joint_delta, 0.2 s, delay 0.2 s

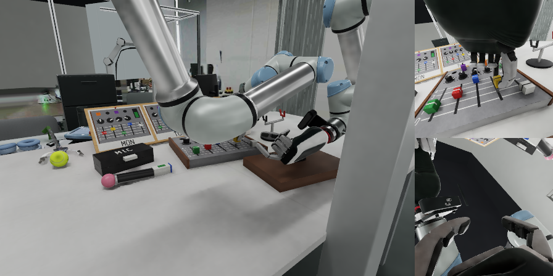R joints -14 -86 129 -191 -78 75, 137 -16 158, 76 57 30, -43 80 -42, 46, tips 29 101 207, 30 160 208, 11 102 144, -14 105 142, -31 108 141. L joints -2 -162 -81 76 37 94, 365 -112 82, 0 -1 -100, 98 -21 0, 25, tips -29 99 211, -31 138 211, -14 98 148, 10 103 143, 26 109 141. Camera -361 557 398, 78 -54 -31, -57 -82 0

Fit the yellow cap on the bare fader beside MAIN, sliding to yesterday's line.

R500500500500500500508t500500500i500500500m500500500r500500500 L499502507500502494475i500500500l500500500
